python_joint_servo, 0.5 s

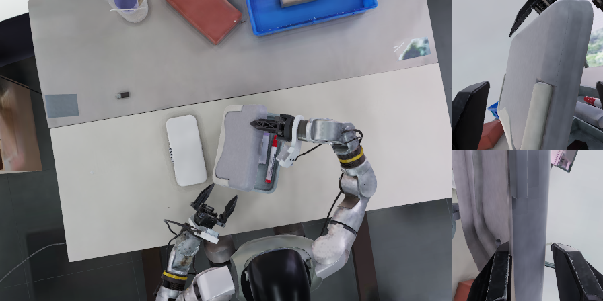R joints -67 -52 25 21 3 -48 63, 348 -45 258, 34 83 -44, 17 41 90, 20. L joints 23 47 -9 -39 -15 -30 -10, 198 70 211, 63 -71 32, -59 -70 -39, 65. Camera 259 50 1327, 4 -1 -100, -22 -97 0
right.servo_j([-1.172, -0.906, 0.439, 0.369, 0.045, -0.834, 1.096])
right.gripper.move(0.020)
left.servo_j([0.410, 0.819, -0.157, -0.680, -0.257, -0.529, -0.179])
left.gripper.move(0.065)

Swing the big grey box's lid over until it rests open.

right.gripper.move(0.015)
left.servo_j([0.286, 0.639, -0.277, -0.855, 0.154, -0.294, -0.071])
